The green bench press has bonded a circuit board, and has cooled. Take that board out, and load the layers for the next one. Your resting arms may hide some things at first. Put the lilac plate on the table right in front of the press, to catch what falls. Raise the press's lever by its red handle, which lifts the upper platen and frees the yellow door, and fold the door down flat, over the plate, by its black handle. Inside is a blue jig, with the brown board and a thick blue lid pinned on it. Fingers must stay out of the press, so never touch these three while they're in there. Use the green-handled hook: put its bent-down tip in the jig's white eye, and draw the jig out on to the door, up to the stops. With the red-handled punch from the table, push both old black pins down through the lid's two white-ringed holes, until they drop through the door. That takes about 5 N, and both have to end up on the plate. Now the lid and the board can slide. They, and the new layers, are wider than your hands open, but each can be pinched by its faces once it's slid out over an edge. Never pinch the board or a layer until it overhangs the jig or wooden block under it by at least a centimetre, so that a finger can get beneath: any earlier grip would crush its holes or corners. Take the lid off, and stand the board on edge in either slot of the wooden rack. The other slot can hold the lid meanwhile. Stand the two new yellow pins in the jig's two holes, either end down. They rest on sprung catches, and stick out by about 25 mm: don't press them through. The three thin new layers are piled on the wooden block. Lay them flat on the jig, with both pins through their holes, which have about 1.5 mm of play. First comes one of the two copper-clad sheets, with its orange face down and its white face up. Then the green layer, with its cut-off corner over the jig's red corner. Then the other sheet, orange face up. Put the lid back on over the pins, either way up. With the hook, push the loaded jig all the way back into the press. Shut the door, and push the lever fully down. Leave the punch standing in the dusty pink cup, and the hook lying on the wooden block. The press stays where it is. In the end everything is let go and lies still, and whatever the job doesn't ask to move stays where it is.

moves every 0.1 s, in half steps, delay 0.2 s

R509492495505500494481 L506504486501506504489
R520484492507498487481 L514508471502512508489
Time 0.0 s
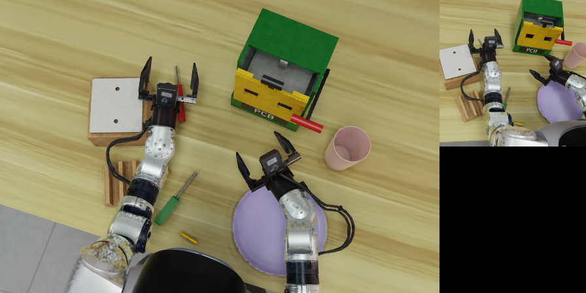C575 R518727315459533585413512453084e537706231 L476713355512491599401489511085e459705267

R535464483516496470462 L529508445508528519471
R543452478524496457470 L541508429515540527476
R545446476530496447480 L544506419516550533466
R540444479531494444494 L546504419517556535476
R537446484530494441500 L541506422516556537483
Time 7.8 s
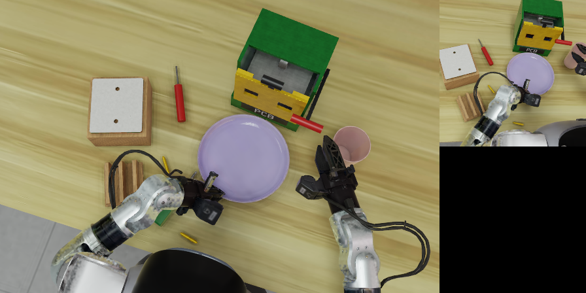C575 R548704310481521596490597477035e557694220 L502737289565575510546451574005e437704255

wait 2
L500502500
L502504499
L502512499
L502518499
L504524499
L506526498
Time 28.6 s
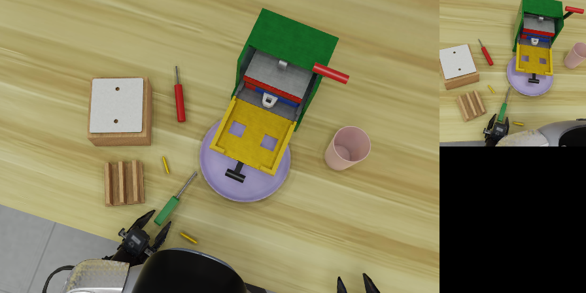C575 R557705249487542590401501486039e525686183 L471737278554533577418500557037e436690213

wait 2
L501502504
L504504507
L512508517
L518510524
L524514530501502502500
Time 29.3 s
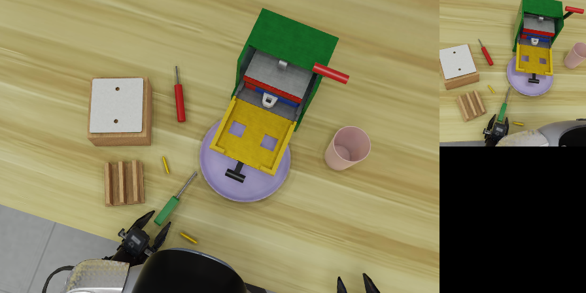C575 R557705249487542590401501486039e525686183 L471738279554534577418500557037e436691214

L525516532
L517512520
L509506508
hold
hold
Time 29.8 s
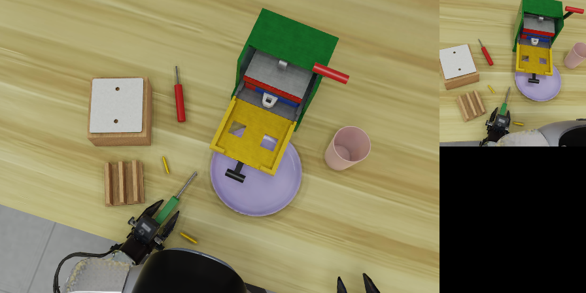C575 R557705249487542590401501486039e525686183 L475740284554534577418500557037e437695217

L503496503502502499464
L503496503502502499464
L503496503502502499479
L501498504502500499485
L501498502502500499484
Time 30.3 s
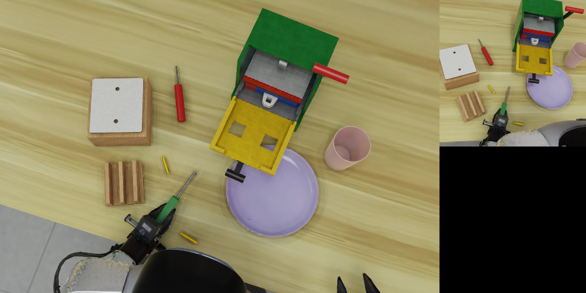C575 R557705249487542590401501486039e525686183 L475741284554535577418500558017e437695217

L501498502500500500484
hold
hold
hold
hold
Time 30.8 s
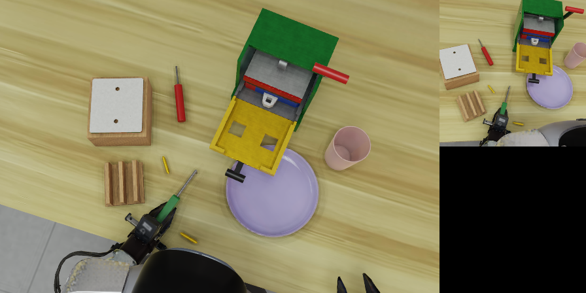C575 R557705249487542590401501486039e525686183 L475740285554534577418499558017e437695217

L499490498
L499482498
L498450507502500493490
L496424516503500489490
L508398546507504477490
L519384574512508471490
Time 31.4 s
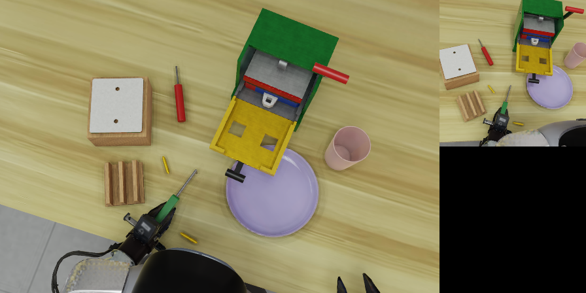C575 R557705249487542590401501486039e525686183 L475736284555534576419500558017e435694217

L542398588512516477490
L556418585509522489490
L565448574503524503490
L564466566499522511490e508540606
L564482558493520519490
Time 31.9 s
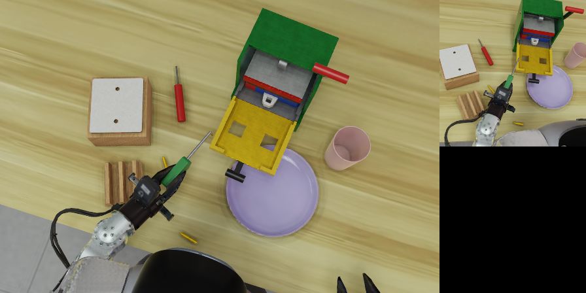C575 R557705249487542590401501486039e525686183 L484714301568519571427505568017e430697229

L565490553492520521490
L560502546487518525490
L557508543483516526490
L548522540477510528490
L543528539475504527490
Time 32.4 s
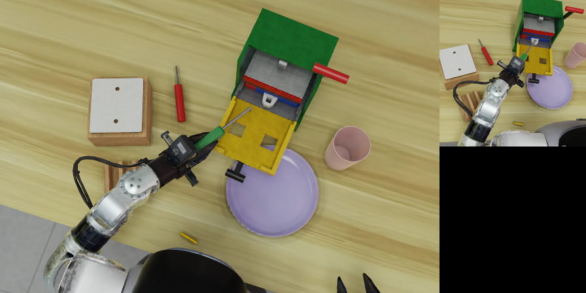C575 R557705249487542590401501486039e525686183 L499709314576530558440498580017e435703254

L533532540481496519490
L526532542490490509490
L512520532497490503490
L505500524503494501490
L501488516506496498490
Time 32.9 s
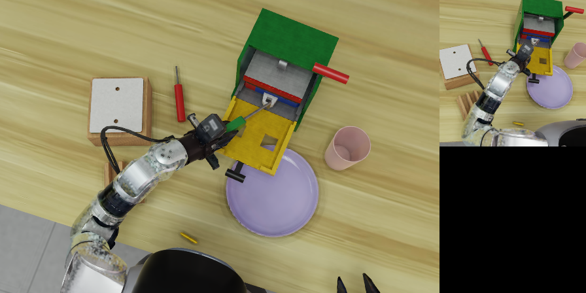C575 R557705249487542590401501486039e525686183 L508716320572548551442501581017e444702269

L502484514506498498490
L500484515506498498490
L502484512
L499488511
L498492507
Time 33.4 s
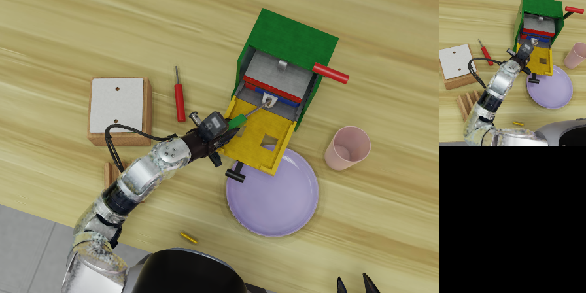C575 R557705249487542590401501486039e525686183 L509716322571548552441501580017e446702269

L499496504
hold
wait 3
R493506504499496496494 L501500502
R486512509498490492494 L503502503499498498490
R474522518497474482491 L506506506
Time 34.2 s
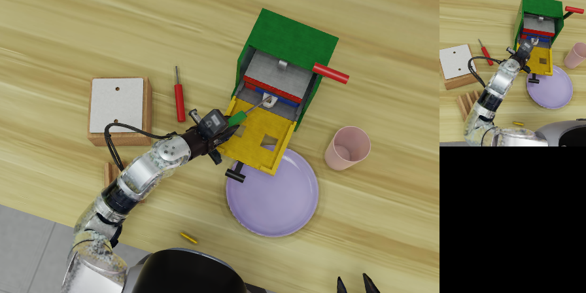C575 R557705249487542590401501485038e525686184 L508715323570547553440500580017e446702270

R462528526498462473493 L509508510499496498490
R456534528498452465492 L507514510
R456536526496450461495 L509516508
R458538526498448461500 L504520505
R458538526498446461500 L504520499
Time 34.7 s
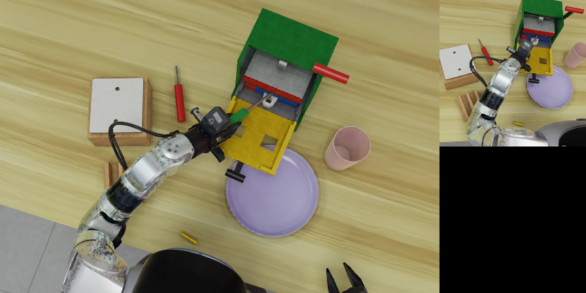C575 R551710254475547585408517463026e528689186 L509717325569547555438501578017e447702270

R458540526500446460500 L503516495
R457542524500446460500 L500514494
R459546523501448462500 L496514487
R459548523501446462500e540512527 L492514480495504504490
R457552524499446463500e539512532 L480512462495510504490
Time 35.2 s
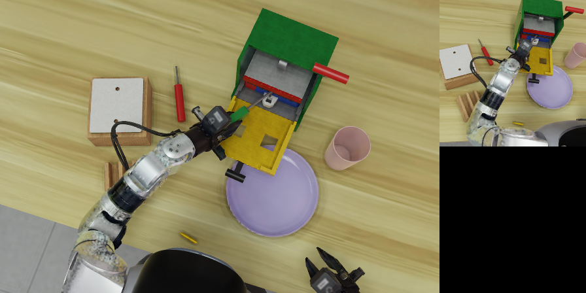C575 R541719260458558570442542430025e535693191 L510718326570545556438500578017e446702269

R455556522499446463500 L472512450495514504490
R451568524498446465500 L469506440498516501490
R446578521496444466500 L468502439498518501490
R462556512497462478500 L468502437497520499490
R480528502498482488500 L468502437497520499490
